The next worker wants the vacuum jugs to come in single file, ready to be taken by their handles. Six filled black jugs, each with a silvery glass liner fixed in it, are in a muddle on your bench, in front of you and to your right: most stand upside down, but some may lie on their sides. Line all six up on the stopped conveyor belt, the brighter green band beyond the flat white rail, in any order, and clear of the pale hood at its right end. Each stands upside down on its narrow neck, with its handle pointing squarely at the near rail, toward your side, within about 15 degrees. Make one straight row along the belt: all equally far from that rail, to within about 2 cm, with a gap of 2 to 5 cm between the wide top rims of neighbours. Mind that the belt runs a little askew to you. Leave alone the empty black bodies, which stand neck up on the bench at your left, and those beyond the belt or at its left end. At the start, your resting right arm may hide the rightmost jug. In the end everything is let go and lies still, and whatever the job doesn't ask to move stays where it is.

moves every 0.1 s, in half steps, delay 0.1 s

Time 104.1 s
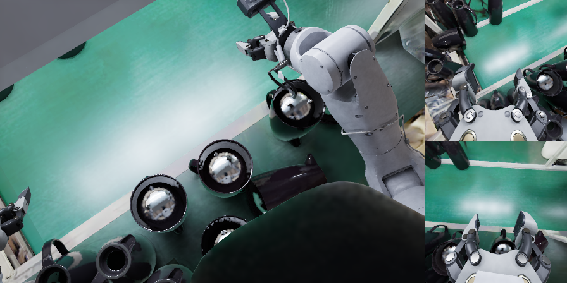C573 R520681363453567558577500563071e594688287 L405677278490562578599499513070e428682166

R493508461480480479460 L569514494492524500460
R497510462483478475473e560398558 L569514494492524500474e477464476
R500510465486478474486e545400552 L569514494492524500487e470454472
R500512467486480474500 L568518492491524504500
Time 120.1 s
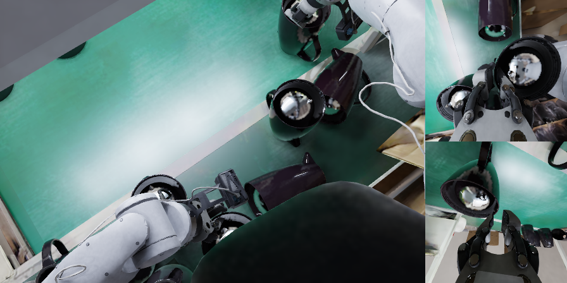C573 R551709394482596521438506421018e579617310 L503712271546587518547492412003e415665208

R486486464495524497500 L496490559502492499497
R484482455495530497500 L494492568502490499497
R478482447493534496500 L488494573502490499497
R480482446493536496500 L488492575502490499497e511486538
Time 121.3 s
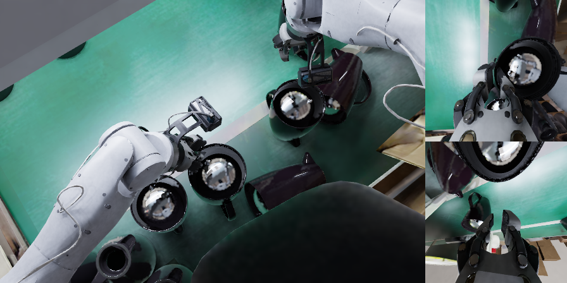C573 R544704367501599511401503485018e577598303 L491712309542587527564493424003e423662225

R479504450493532502500e513494497 L462488565500488498497
R481506450493530502500e516498500 L462488565500488498497
R484506457493528504500 L460490562502488499497
R485506461493524502500 L458490562502488499497
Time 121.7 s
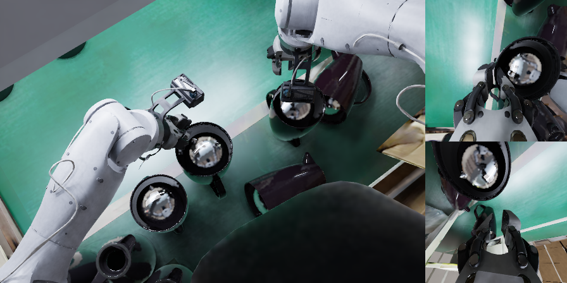C573 R540705357502600506400502509018e579597302 L483712321540587530570492429003e426660230

R489506469495520503500 L453490557502488499497
R488506472495518503500 L451488556502488499497
R491504477496516501500e487490493 L448488553502490499497
R491506479498514501500e480488491 L448488553502490499497
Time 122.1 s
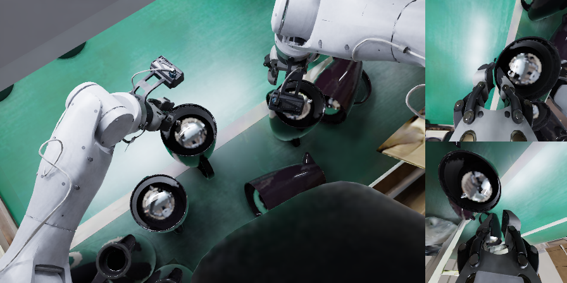C573 R538706351501600502403500524018e580597302 L473713331537587533575492435003e428658234

R496504483500510500500 L445490550502488499497
R496504485498510500500 L445492548502488499497
R497504487498508500500 L448496543502490499497
R496504491498506501500e480490491 L458498537502492499497
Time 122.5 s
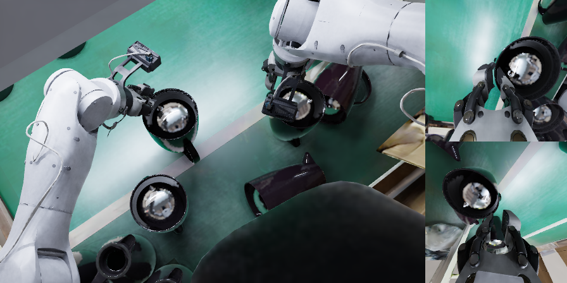C573 R537707348500600501405500532018e578595301 L461713340535587536580493440003e432655239

R496502491e474488489 L466498529502494499497
L483494519
R499500496500502498500 L488496516502496500497
R497502495 L488496516
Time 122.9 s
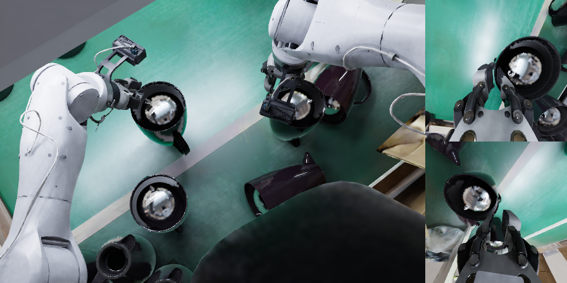C573 R537707346500600500406500535018e575594299 L455714344534586538582493443003e435653242

R499502496 L486498515500498498497
Re480492491 L488496514
R499500498500502500500e476490490 L493496513502496499497
L493494513
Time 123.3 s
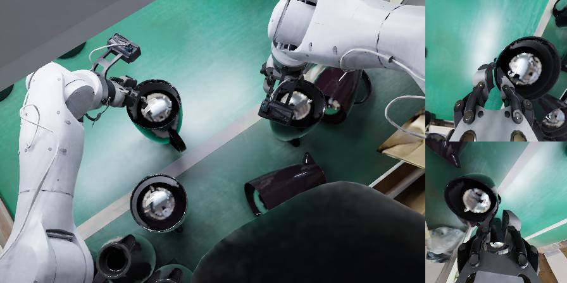C573 R537708346500600499407500536018e574593299 L452716345533586538583492445003e437652244

R499500498 L493496511
L491496510
L495494511
L498492510
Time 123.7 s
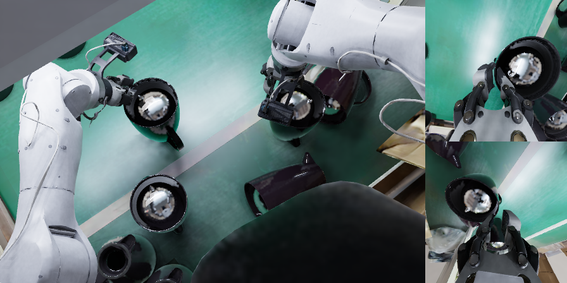C573 R537708345500600499407500537018e572593298 L449717346533586538583492445003e439651245

Re489496495 L502492507
Re489496495 L505492505
L505492505
L503492505
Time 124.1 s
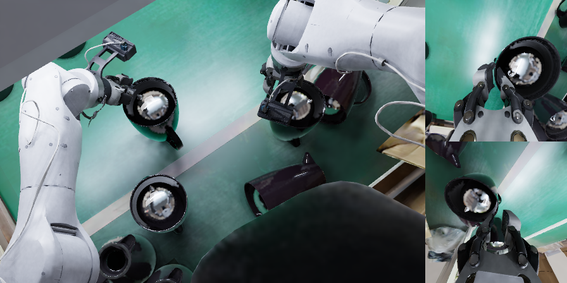C573 R537708346500600500407500536018e571592298 L449717347533586538583493445003e440650246

L503492505
L503492505
L503492505
L503492505
L503492505
L503494505
L503494503
L501496502
hold
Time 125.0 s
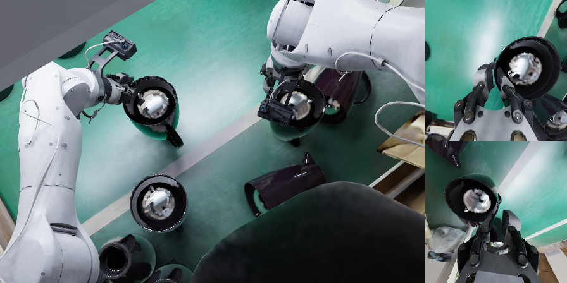C573 R537708346500600500407500536018e571592298 L450716347533586539583493445003e440650246

hold
hold
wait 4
R500518498 L502512500501510504497
R499534496500502502500 L504524499502520507497
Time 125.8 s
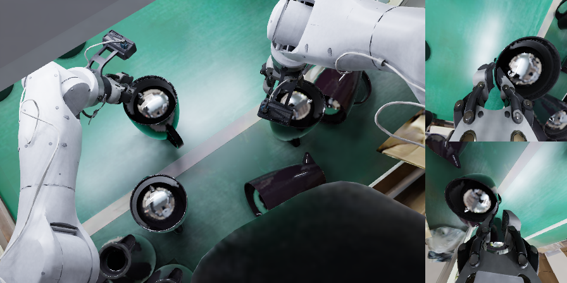C573 R536708346500600500407500536018e570593298 L450716348534586539583493444003e440650246

R501552494 L500526498501514506497
R501562494 L496522499e531494516
R501552496 L496514499
R501540496 L498512500
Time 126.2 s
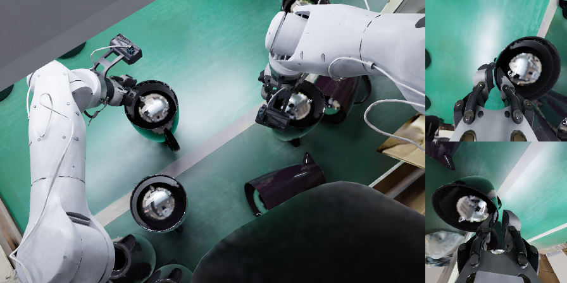C573 R536717345499600500407499537018e569597301 L450720348534586537578496438003e446649250

R500520500500500500483 L498508500500500500516e515496508
R500510498500500500483 L498504500498500500516
R500502502500500500492 L497504497498500501512
L495506497e493504496
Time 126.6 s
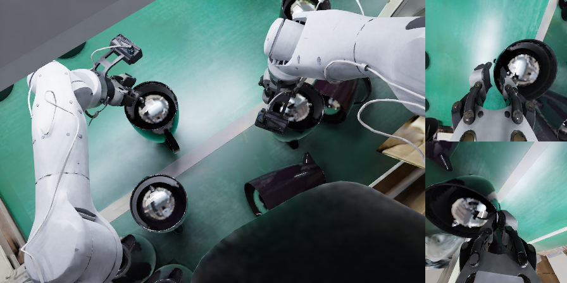C573 R537721345500600500407500537004e569600302 L451720348535586537578495437016e449648251

L495506497e483508492
L495506497e483508492
L497506495e482508491
R500488498499500496497 L497492497e463508483
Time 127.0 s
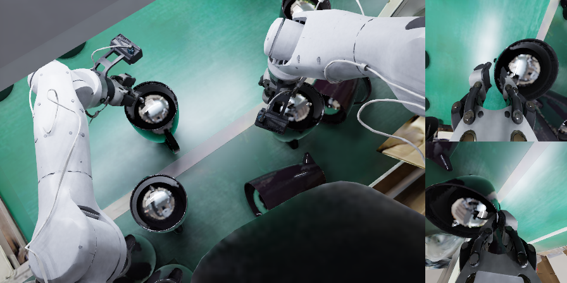C573 R537721345500600500407500537004e568599302 L451720348535586537578495438017e450647251

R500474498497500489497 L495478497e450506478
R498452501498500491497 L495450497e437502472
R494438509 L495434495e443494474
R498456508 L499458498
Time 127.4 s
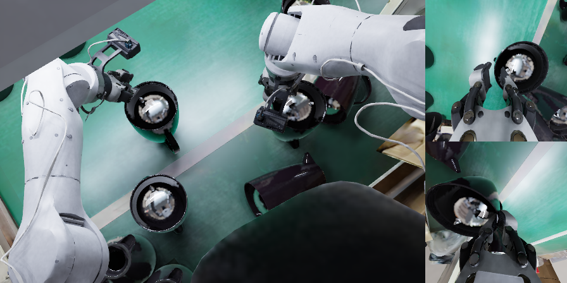C573 R537715344504600497407505537004e567598300 L450713348534587536578495438017e444647249

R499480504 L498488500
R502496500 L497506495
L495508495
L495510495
